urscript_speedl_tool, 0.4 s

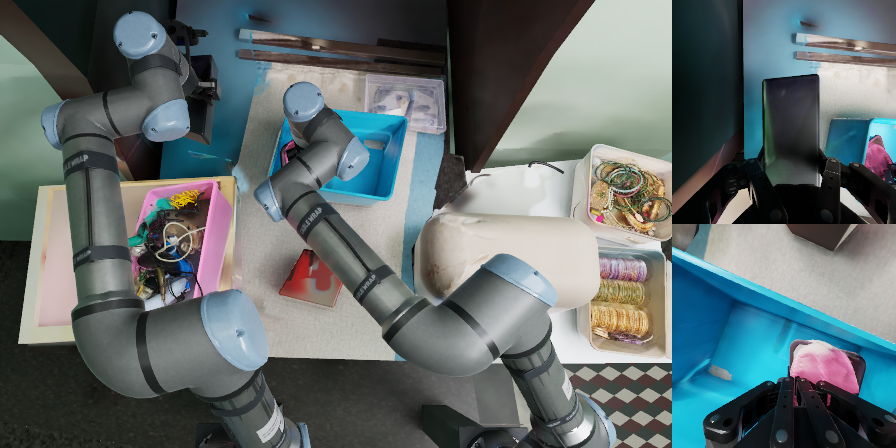R -49 1116 426, 4 100 0, -97 4 -23, 4. L -312 974 516, 0 99 15, 100 0 -2, 68. Camera 1207, 0 97 23, 100 0 0

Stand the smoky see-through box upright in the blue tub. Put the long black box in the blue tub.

speedl(in_tool([-0.002, 0.010, 0.025, 0.00, 0.00, 0.00]), a=5) # right
rq_move(255) # right
speedl(in_tool([0.000, 0.000, 0.000, 0.00, 0.00, 0.00]), a=5) # left
rq_move(175) # left
